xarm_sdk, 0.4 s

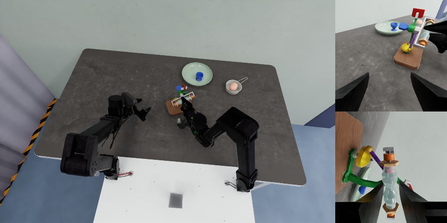R 377 -8 114, 92 40 0, -14 33 93, 26. L 328 194 115, 68 -59 -43, -65 -76 0, 69. Camera -181 40 911, 52 3 -86, 9 -100 1
right.set_servo_cartesian([376.6, -8.3, 114.4, 90.1, 20.9, 113.5])
right.set_gripper_position(255)
left.set_servo_cartesian([328.4, 194.4, 115.0, 179.5, -64.7, -40.2])
left.set_gripper_position(671)

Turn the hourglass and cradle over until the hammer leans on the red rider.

right.set_servo_cartesian([376.6, -8.3, 113.8, 90.0, 20.9, 113.5])
right.set_gripper_position(121)
left.set_servo_cartesian([328.4, 194.2, 115.0, 179.5, -64.7, -40.3])
left.set_gripper_position(673)
